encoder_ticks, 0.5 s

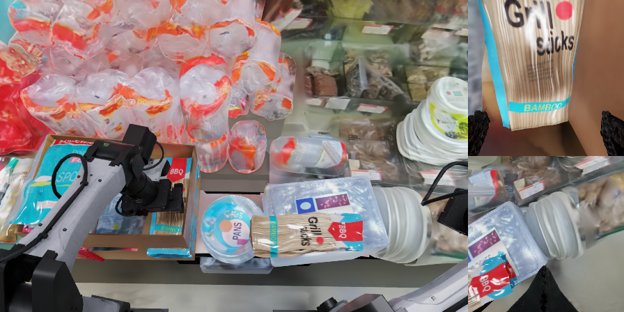R joints -59 79 92 -82 -21 -29, 198 -436 1013, 49 -10 -87, -41 -90 -12, 0. L joints -10 88 67 -69 15 -11, 248 141 851, -5 -24 -97, 0 -97 24, 93. Camera -8 -20 1587, 48 -1 -88, 1 -100 1
1375,2942,3089,1119,1805,1714,0,1931,3051,2810,1266,2213,1923,93

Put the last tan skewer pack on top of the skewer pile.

1375,2942,3089,1119,1805,1714,0,1933,3042,2766,1331,2221,1921,94
